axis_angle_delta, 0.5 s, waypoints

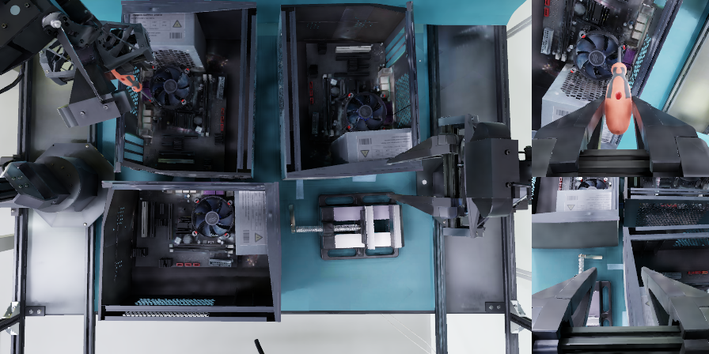R -1 -186 357, 0 71 -70, 100 0 0, 42. L 187 253 266, 0 0 -100, -26 96 0, 22. Camera -19 14 830, 5 -2 -100, -1 -100 2

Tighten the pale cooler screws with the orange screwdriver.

right position: 0.0 0.0 0.0; rotation: -0.85 -0.13 0.51 0.2; gripper: 4.2
left position: 0.1 0.2 -0.3; rotation: 0.01 0.00 1.00 61.3; gripper: 0.0
